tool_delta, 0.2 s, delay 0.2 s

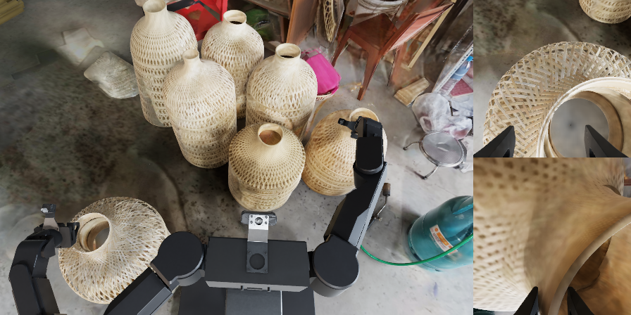R 581 1100 795, 26 83 49, 36 -56 75, 20. L -539 918 280, -3 77 64, 100 1 3, 49. Camera 1683, 0 86 51, 100 0 0

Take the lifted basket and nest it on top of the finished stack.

R502497466514502500480 L551518463498500504501
